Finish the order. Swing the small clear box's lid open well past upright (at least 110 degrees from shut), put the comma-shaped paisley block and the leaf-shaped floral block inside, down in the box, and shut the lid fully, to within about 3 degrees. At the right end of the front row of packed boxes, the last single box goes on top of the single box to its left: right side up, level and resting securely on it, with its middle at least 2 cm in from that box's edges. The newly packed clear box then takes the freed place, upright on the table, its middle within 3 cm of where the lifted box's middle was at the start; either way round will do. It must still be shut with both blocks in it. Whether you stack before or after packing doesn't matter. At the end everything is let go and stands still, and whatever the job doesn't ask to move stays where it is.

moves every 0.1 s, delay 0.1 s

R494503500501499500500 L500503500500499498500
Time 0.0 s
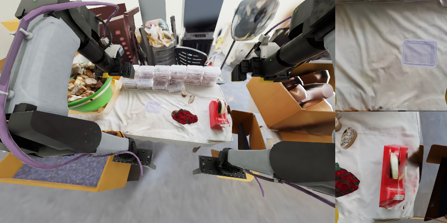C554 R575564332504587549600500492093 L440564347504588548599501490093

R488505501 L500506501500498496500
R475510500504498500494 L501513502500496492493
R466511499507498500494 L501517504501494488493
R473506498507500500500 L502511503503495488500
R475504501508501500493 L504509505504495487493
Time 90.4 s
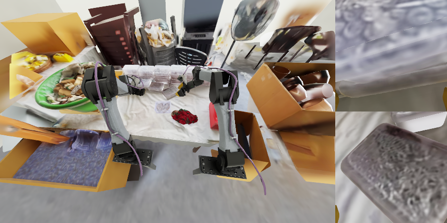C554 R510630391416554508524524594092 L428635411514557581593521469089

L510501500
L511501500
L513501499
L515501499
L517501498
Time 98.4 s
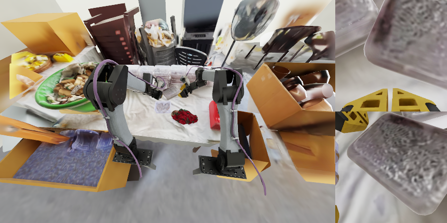C554 R514630389416554509524523594092 L478634386540575553581498441000

R499503498 L499498504
L499499502
hold
hold
hold
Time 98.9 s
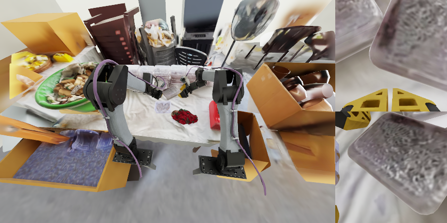C554 R514630388416554508524523594092 L477633387539574554581500441000

R498501499 L501500501
R497501499 L502500502
R496501499 L503501503
R495500499500499500500 L505502504
R495499499 L505505503
R495499499 L505508503
R495499498 L504511502497500500500
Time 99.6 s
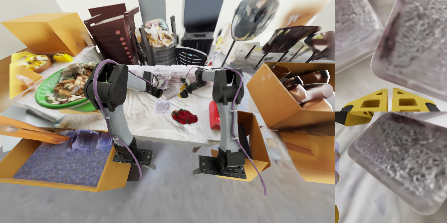C554 R514631388416554508524523594092 L479631389540573556581502441000

R494499498 L504512501496500500500
R494498495 L503515501496500501500
R494496494 L501518499495500501500
R498495492 L499520499494501501500
R501493492501501500500 L498520499494502501500
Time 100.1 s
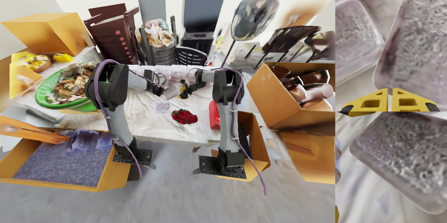C554 R514632386416554507524524594092 L480628392540571558580503441000

R502492491 L499519500494504501500
R503492491 L500520498493505501500
R501493491 L501521497493506501500
R502494491501501500500 L500521496493506501500
R502495491 L500522496493506500500
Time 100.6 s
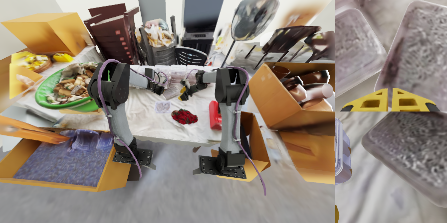C554 R514631381416554508524524594092 L482628394542571557578504438000

R502495491 L499522496493506500500
R502496491 L500521497493506500500
R502495491501502500500 L501521496493506500500
R502495492 L502520497493507500500
R502494493 L502521496493507500500
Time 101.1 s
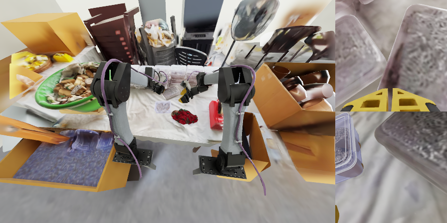C554 R514631376416554507524525594092 L483628396545571554574504433000

R501495493 L502522496493507500500
R500496492 L502522495493506500500
R500496495 L501522493493505500500
R499496497 L501522494493505500500
R498496497 L502521494493505500500
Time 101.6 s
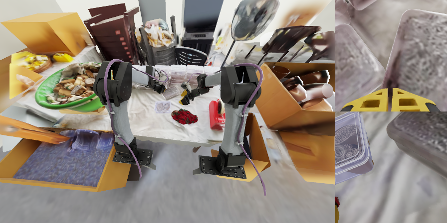C554 R515631372416554508525524594092 L484628398547571552570505429000

R498497495 L503521495493505500500
R497497495 L502522496493505500500
R497496495 L502522496493505500500
R496496496501502500500 L501522496492505500500
R496497497 L500522495492505500500
